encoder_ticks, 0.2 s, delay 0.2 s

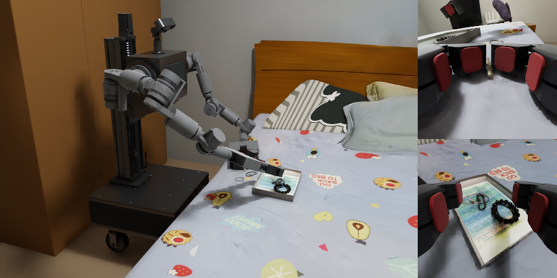R joints -5 66 -39 -66 46 -20 48, 697 -95 661, 49 75 -45, 83 -55 0, 106. L joints -106 -86 83 -38 -92 81 132, 524 87 556, 27 -96 -11, -95 -25 -17, 1. Torso joints 351. Base. Camera 960 -1697 1391, -32 88 -34, 94 34 0
1989,2795,1608,1301,2574,1820,2589,106,842,1072,2996,1615,1007,2969,3548,1,351,0,0,2048

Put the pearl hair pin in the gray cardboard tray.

1990,2792,1608,1304,2572,1821,2589,105,845,1071,2996,1607,1007,2968,3544,0,351,0,0,2046
